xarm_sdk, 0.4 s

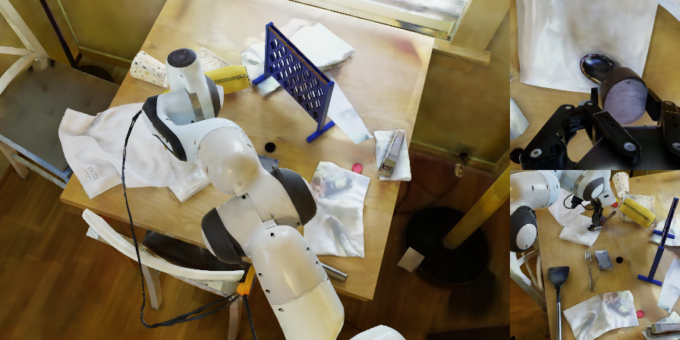R 699 326 49, 0 -1 -100, 71 70 -1, 53. Camera -84 164 1367, 45 0 -89, 0 -100 0
arm.set_servo_cartesian([699.0, 325.7, 49.3, -179.6, 0.1, 134.6])
arm.set_gripper_position(535)

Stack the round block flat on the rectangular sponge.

arm.set_servo_cartesian([657.9, 242.1, 91.8, -179.8, 0.1, 135.1])
arm.set_gripper_position(132)
